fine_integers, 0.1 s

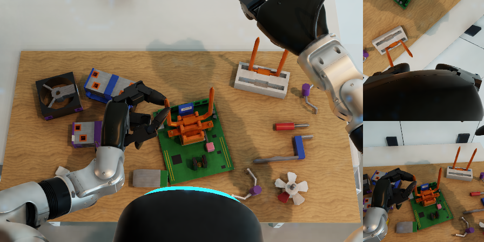R 423 -87 252, 39 26 -88, 46 78 43, 38, tips -31 60 136, -31 105 128, -56 40 57. L 322 60 138, 38 -92 4, 92 38 4, 7, tips -1 76 128, 3 89 130, 43 42 57. Camera 0 0 859, 38 4 -92, 9 -100 -1
42277,-8714,25167,7878,26671,5239,3778,-3092,6022,13608,-3076,10495,12764,-5634,4042,5682,32249,6005,13836,9157,13082,-8976,667,-133,7612,12835,252,8877,13035,4346,4209,5705

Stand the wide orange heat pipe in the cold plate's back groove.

42274,-8716,25166,7881,26672,5237,4421,-3086,6101,13598,-3073,10486,12763,-5634,4042,5680,31968,5969,13433,8800,13441,-8489,0,-130,7614,12834,255,8892,13041,4346,4209,5705
